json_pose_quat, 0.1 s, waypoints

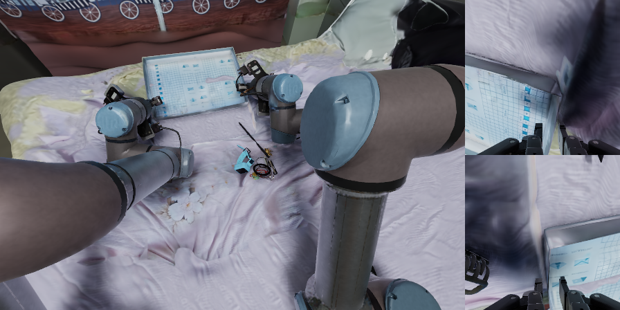R 745 -145 67, 68 18 -72, 2 97 26, 22. L 718 218 102, 69 -7 -72, -11 97 -20, 21. Camera 162 36 785, 40 -9 -91, -21 -98 0
{"right": {"position": [0.745, -0.145, 0.067], "rotation": [0.358, 0.057, 0.924, 0.118], "gripper": 0.022}, "left": {"position": [0.718, 0.218, 0.102], "rotation": [0.368, -0.087, 0.923, -0.075], "gripper": 0.021}}

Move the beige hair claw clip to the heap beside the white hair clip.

{"right": {"position": [0.739, -0.148, 0.083], "rotation": [0.352, 0.056, 0.927, 0.118]}, "left": {"position": [0.711, 0.221, 0.118], "rotation": [0.366, -0.088, 0.923, -0.077], "gripper": 0.020}}
